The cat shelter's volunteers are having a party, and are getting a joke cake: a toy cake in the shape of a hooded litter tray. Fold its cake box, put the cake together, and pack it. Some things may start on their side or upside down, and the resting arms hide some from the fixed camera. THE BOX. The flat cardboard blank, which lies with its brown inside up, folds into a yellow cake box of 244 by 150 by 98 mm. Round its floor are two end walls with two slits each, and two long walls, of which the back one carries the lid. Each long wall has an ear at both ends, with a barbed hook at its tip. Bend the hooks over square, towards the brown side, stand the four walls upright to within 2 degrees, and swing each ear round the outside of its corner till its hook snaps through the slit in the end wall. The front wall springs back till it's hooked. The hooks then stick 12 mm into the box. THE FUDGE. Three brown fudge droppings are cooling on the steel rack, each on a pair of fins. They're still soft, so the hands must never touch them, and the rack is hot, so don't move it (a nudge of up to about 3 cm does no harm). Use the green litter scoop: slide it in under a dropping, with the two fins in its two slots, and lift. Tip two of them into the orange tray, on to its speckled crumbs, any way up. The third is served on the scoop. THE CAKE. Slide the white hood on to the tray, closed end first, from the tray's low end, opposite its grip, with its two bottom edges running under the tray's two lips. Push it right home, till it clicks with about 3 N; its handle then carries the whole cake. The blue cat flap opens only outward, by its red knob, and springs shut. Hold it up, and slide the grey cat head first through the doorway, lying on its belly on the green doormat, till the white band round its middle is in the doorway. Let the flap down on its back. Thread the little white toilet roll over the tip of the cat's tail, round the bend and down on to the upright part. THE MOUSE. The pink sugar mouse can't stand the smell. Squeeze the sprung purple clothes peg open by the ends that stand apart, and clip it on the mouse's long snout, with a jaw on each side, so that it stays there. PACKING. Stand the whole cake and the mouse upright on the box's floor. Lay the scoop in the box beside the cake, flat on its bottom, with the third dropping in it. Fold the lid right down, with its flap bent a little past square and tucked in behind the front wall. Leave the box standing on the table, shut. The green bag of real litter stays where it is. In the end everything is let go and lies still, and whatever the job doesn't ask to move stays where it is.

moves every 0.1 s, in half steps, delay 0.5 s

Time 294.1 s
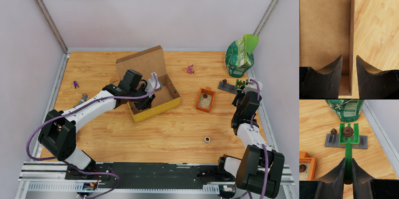C559 R606705379532530590594500466012 L498706365566571526542495409023

R441540444478514503490
R445538446480514501490
R443536446480514499490
R451534449482516499490
R455528453484516497490
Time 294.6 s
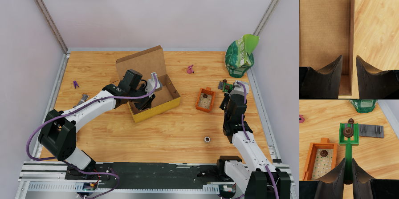C559 R590704374527533590596502471012 L498706365566571526542495409023

R463522459488518495490
R474514468490518495490
R482508475494518494490
R489508477494518494490
R493506480495516492490
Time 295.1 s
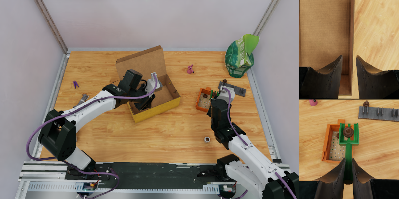C559 R574708367523540589596503473012 L498706365566571526542495409023

R499502484497514492490
R503498488497512492490
R503500488499512492490
R501500488497510490490
R497502488497510490490
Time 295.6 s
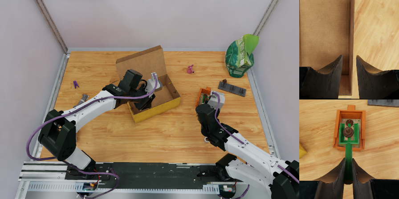C559 R565712361524544586596503471012 L498706365566571526542495409023

R501500490497510490490
R507498492499510490490
R512496493499510488490
R514494495499508488490
R514496495499508488490
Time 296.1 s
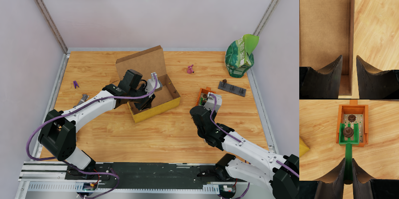C559 R563712360525545586595504470013 L498706365566571526542495409023

R512496495499508488490
R514496495499508488490
R514496495497506488490
R514496495497506486490
R512496495497506486490
